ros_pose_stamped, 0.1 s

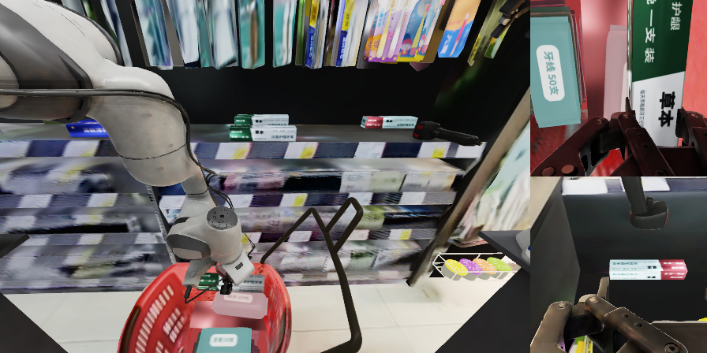R 348 -630 291, 46 1 -89, 0 100 0, 87. L 180 102 -426, 17 5 -98, 98 -5 17, 35. Camera -217 -4 198, 88 -2 -47, -2 -100 1
right_pose: {position: {x: 0.3484, y: -0.6305, z: 0.2915}, orientation: {x: -0.002, y: 0.971, z: 0.002, w: 0.238}}
right_gripper: {position: 0.0870}
left_pose: {position: {x: 0.1800, y: 0.1024, z: -0.4262}, orientation: {x: 0.721, y: 0.687, z: 0.080, w: 0.042}}
left_gripper: {position: 0.0354}

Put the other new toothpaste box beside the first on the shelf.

left_pose: {position: {x: 0.1809, y: 0.1022, z: -0.4258}, orientation: {x: 0.721, y: 0.687, z: 0.081, w: 0.041}}
left_gripper: {position: 0.0002}
